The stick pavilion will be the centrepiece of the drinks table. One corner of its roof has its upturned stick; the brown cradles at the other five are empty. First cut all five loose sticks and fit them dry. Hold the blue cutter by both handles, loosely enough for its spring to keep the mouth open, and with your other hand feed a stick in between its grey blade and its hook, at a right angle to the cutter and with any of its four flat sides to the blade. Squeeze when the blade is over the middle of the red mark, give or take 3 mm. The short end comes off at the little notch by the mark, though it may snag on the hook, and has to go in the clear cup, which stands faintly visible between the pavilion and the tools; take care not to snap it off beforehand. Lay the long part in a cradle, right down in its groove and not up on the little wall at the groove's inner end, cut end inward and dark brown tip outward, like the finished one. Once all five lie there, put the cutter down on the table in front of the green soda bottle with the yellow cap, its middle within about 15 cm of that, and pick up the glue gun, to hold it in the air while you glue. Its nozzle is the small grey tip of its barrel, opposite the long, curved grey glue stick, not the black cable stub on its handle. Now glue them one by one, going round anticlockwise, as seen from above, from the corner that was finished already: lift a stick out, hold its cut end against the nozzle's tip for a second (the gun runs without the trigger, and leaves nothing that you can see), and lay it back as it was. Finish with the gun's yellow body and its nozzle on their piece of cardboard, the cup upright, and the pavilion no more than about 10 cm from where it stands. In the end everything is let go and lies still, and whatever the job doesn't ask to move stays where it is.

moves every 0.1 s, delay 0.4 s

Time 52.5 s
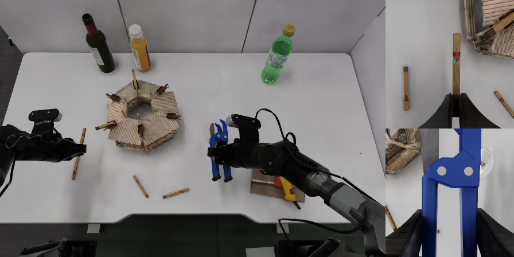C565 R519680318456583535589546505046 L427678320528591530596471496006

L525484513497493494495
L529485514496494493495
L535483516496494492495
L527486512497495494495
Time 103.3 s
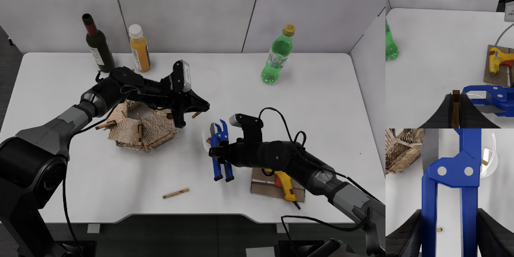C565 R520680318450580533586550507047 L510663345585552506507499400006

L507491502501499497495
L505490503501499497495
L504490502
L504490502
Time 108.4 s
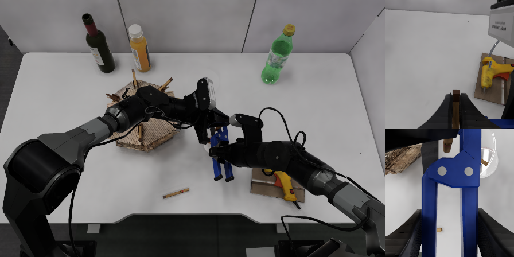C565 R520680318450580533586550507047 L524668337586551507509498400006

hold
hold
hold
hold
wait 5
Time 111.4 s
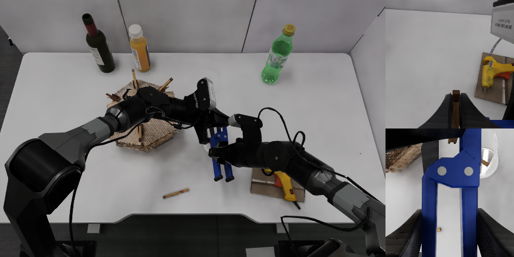C565 R519680318451580533586550509046 L524668337586551507509498400006

L505488506
L504487519501498502495
L502489529502498505495
L486495528502499513495
L470500524502500520495
L459504510502501524495
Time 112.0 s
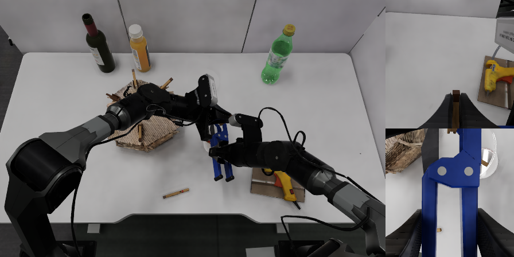C565 R520680319450580533586550508046 L525666339586550508510499401006

L456506500502503525495
L457506492503504524495
L459501490505506524495
L462500492506506523495
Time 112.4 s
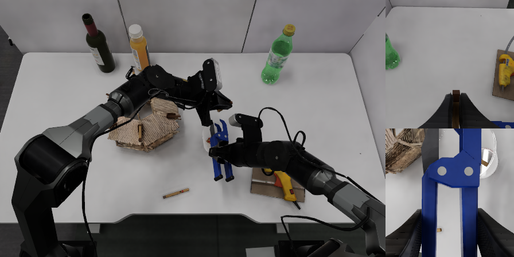C565 R520680319450580533586550508046 L523663347579560510509504401006

L465500494507507523495
L466504498506507522495
L467506501506507522495
L476504503504505515495
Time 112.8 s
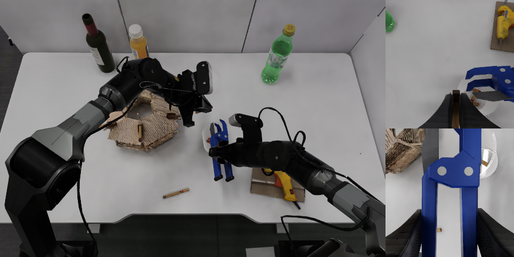C565 R520680319450580533586550508046 L510665345561579507501508400006

L479507504503503513495
L482510505501502511495
L482512505501502511495
L487509504500501508495
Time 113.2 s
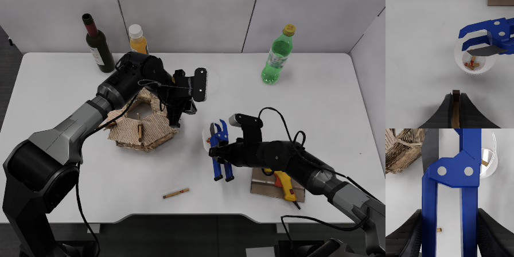C565 R520680319450580533586550508046 L500667344541591508490513401006

L491509503500500505495
L494509503501500503495
L495510503
L496509502
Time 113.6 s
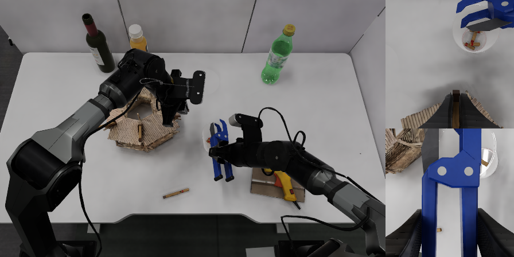C565 R520680318450580533586550508046 L495669345532595508485513402006

L497510502
L497511502
L498512502
L498510502
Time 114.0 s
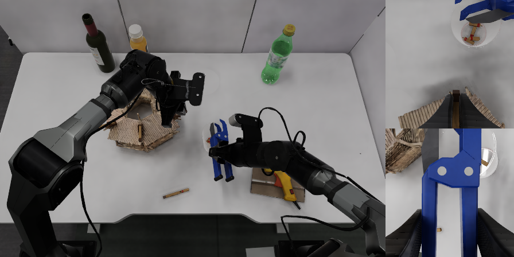C565 R520680318450580533586550508046 L495671346530595508485513402006

L498507502
L498505502
L497504502
L497503501
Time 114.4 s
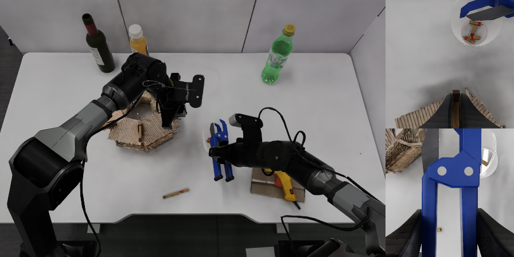C565 R520680318450580533586550508046 L495673346529595508485513402006

L498502501
hold
hold
hold
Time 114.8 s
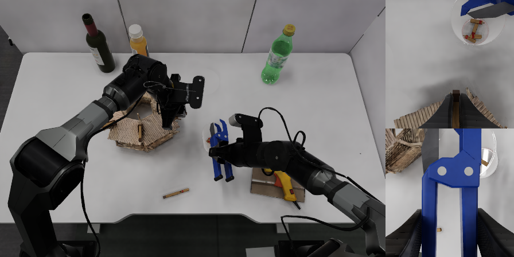C565 R520680318450580533586550508046 L494674346529595509485513402006

L500501500499499500495
L500502500499497500495
L501503500
L502504500
L502506499
L502507499
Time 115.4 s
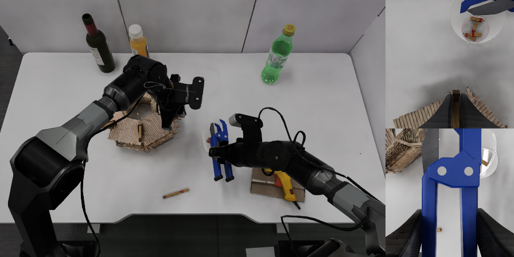C565 R520680318450580533586550508046 L494675346528596509485513402006

L501506499
L501505500
L500503500
L500502500
